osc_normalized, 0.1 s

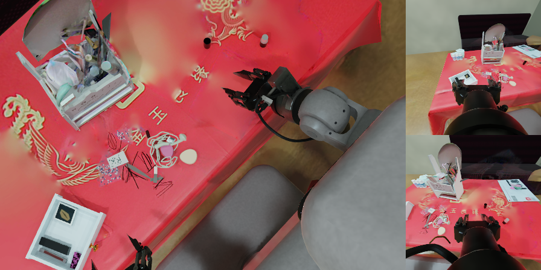R 372 -246 141, 72 8 -69, 11 -99 0, 44. L 293 208 179, 79 -13 -60, -17 -99 -2, 88. Camera 139 88 1353, 15 -16 -98, -72 -69 0

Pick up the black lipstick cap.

[0.136, -0.084, -0.083, -0.007, 0.063, -0.022, -0.01, 0.000, 0.000, 0.000, 0.000, 0.000, 0.000, -1.00]
